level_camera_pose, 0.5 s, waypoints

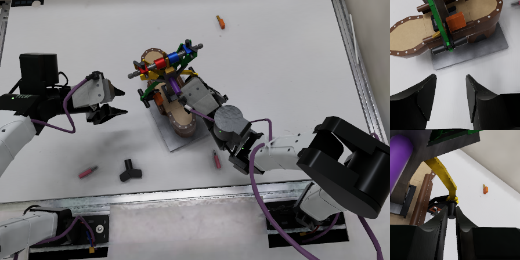R -2 666 367, -46 3 89, 79 -44 42, 11. L -189 657 307, 85 45 27, 20 21 -96, 44. Camera 804, -1 94 33, 100 1 0
R500667342454503589579456542011 L453664327585545527520521404044

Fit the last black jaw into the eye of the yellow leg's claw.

R501667342455503589588483545000
